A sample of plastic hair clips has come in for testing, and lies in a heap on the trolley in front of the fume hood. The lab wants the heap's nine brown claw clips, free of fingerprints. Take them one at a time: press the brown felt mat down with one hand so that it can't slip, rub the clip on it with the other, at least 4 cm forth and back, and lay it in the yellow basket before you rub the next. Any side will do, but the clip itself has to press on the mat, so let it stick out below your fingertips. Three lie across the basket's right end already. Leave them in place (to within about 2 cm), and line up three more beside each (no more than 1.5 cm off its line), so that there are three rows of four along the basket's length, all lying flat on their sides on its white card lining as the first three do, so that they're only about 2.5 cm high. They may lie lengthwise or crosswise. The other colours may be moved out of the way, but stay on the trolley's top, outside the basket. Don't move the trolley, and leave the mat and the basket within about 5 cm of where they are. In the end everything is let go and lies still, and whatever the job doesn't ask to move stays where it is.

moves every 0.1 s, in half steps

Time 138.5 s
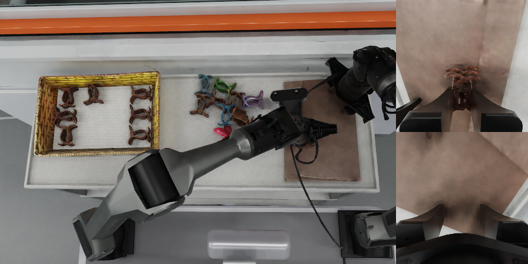C575 R568730330498600504454495588051 L546726308537591520407537503019

R505502478492496498500 L504504514503496493490
R505504478491496496500 L504504514
R505504478491496496500 L504504514
R505504478492496498500 L504504514
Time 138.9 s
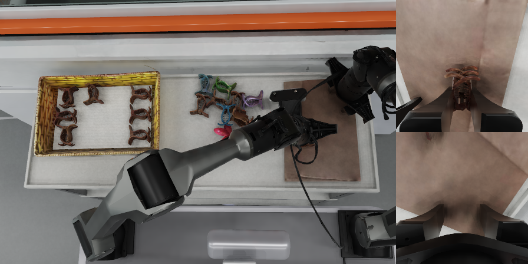C575 R568730330498600504454495588051 L546726308538590520407538503019

R505504478492496498500 L502504515
R505504478491496496500 L502504515
R505504478491496496500 L514500492502504496490
R505504478492496498500 L524498467501510497490
R505504478492496498500 L536498440501516497490
R505506478491496496500 L548500413501522497490
R505506478491496496500 L547502404501522497490
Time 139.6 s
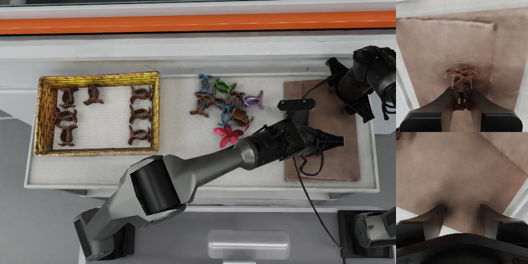C575 R568730330498600504454495588051 L550726300539590518408538510019

R505506478492496498500 L541502410501520497490
R505506478492496498500 L527502444501512497490
R505506478491496496500 L516502472502506499490
R505508478491496496500 L497502518502496499490
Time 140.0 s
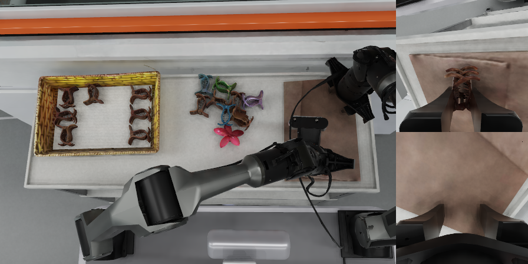C575 R568730330498600504454495588051 L554726291541590515409538516019

R505508478492496498500 L484502552501488497490
R505508478492496498500 L471502583499482498490
R505508478491496496500 L459500609502476499490
R505508478491496496500 L451502616502474499490
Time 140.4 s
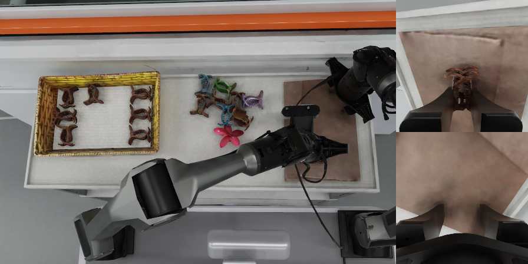C575 R568730330498600504454495588051 L550726300540590517408539508019

R505510478492496498500 L453502608502476499490
R505510478492496498500 L467502574503484501490
R505510478491496496500 L480502545503492501490
R505510478491496496500 L483474522
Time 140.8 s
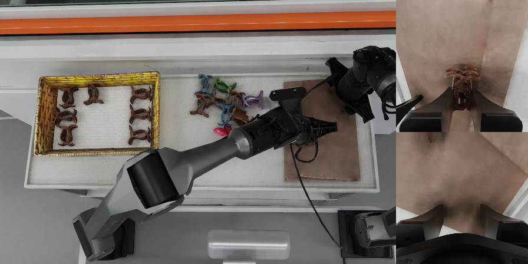C575 R568730330498600504454495588051 L546726309539590520408539502019

R505510478492496498500 L479448512
R505508478492496498500 L472416508503500501490
R505508478491496496500 L473382502503502498490
R505508478491496496500 L443378511511502498490
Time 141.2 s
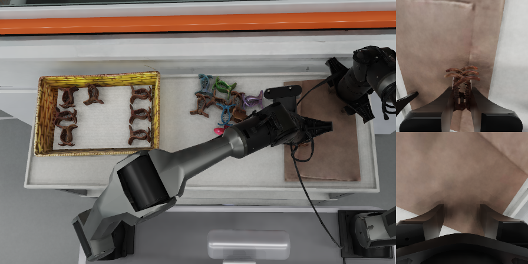C575 R568730330498600504454495588051 L540719307534593517406534501019

R505508478492496498500 L412390521514500501490
R505508478492496498500 L372424531518496506490
R505508478491496496500 L347452537518496510490
R505506478491496496500 L336468539517496513490
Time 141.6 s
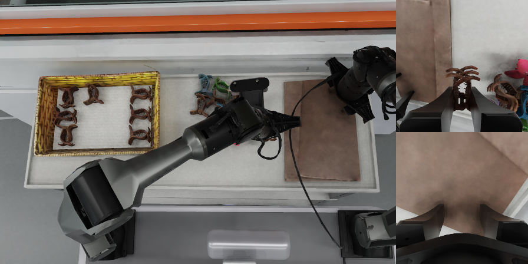C575 R568730330498600504454495588051 L518709308527594522404527501019

R505506478492496498500 L338472542517496513490
R505506478492496498500 L341476543516496514490
R505506478491496496500 L340480541512498516490
R505506478491496496500 L338486538509498518490
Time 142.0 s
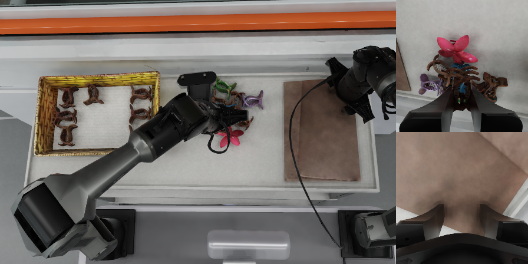C575 R568730330498600504454495588051 L491707313518595527402519500019

R505506478492496498500 L334492535504498518490
R505504478492496498500 L330496533501498518490
R505504478491496496500 L330496533500500519490
R505504478491496496500 L333498529496500516490
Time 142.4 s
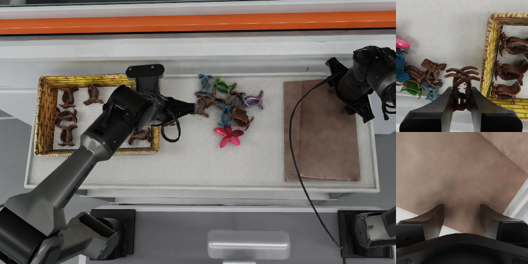C575 R568730330498600504454495588051 L462706317508596527400509498019

R505504478492496498500 L333500526492500514490
R505504478492496498500 L332500525491500512490
R507504477491496496500 L331500523490502511490
R505502478491496496500 L333502522491502508490
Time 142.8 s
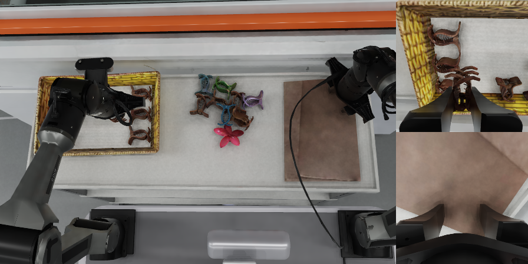C575 R568730330498600504454495588051 L433705319501597522400502497019

R505502478492496498500 L335502525491502505490
R505502478492496498500 L379534524492502502490
R505502478491496496500 L419564521494502501490
R505502478491496496500 L462576518
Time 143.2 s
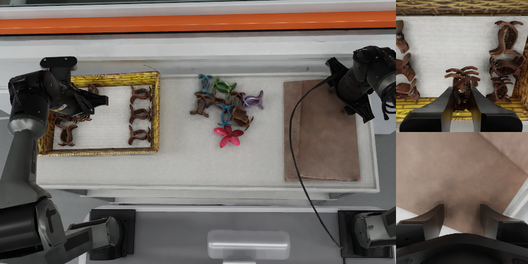C575 R568730330498600504454495588051 L414711321499598518400500498019

R505500478492496498500 L480576517
R505500478492496498500 L490548515
R505500478491496496500 L493526516
R505500478491496496500 L495510515
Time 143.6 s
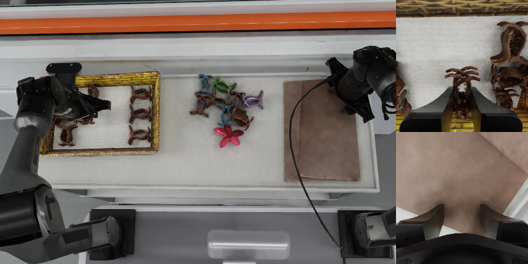C575 R568730330498600504454495588051 L414718321499598517400499499019

R505500478491496496500 L494506513
R507500477491496496500 L495506510
R507500477491496496500 L495506510
R505500478492496498500 L495504510
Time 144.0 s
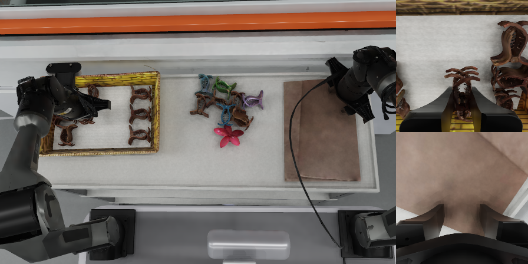C575 R568730330498600504454495588051 L413719322500598517400500499019

R505500478491496496500 L496502509
R505498478491496496500 L498498508
R507498477491496496500 L499496505
R507498477491496496500
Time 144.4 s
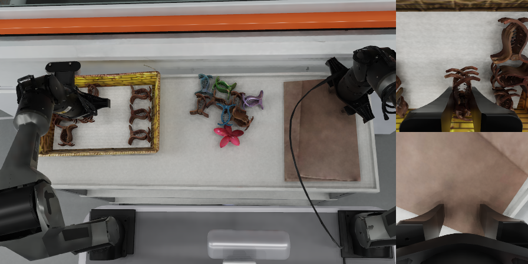C575 R568730330498600504454495588051 L413719323500598518400500498019

R507500477491496496500
R505500478492496498500
R505500478492496498500
R505500478491496496500 L500510500497496502490
R505500478491496496500 L497520499493492504490
R505500478491496496500 L497530499493492504490
